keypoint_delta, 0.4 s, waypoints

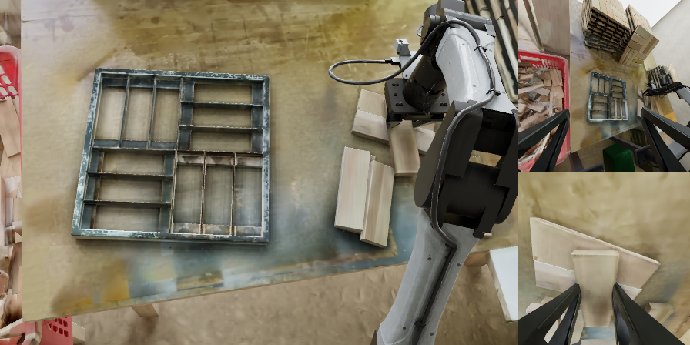R 325 822 455, 0 100 -2, 100 0 5, 43. L -314 499 271, 32 62 72, 87 -50 4, 98. Camera 852, 8 92 39, 100 -8 0

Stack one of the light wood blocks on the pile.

R510453493544499505457499500 L500500500500500500500500500
